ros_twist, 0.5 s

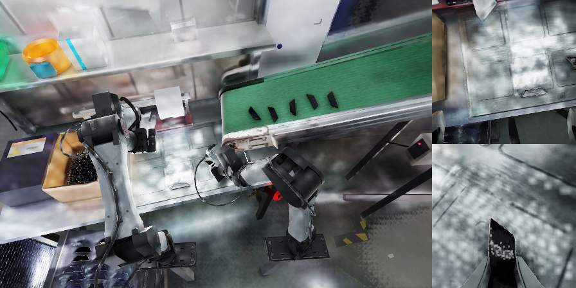R 343 49 14, 56 46 -69, 65 -76 2, 21. L 270 279 311, 46 2 -89, 3 -100 -1, 98. Camera -150 43 917, 55 -1 -83, -5 -100 -2

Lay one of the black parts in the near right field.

right_twist: {linear: {x: -0.003, y: 0.003, z: -0.007}, angular: {x: 0.00, y: 0.00, z: 0.02}}
right_gripper: {position: 0.009}
left_twist: {linear: {x: 0.000, y: 0.000, z: 0.000}, angular: {x: 0.00, y: 0.00, z: 0.00}}
left_gripper: {position: 0.098}
